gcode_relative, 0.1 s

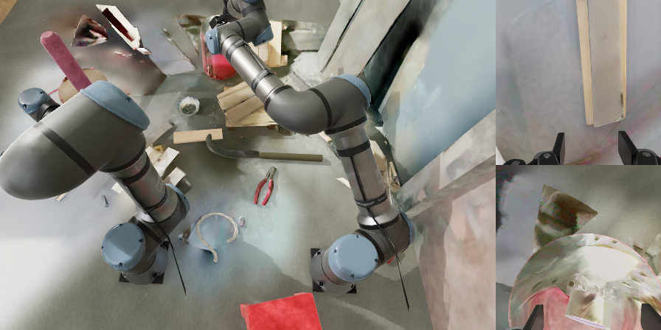R 894 113 253, 52 37 -77, 58 -82 0, 87. L 357 582 79, 4 -1 -100, 52 86 2, 52. Camera -178 -17 1019, 48 0 -87, 4 -100 2

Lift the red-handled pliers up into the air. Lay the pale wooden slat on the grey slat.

T1 G91 G1 X-15.6 Y-6.5 Z-3.7 A-0.5 B0.6 C3.8 S87.6
T2 G91 G1 X2.7 Y-27.2 Z4.3 A0.2 B-0.8 C-2.5 S52.6
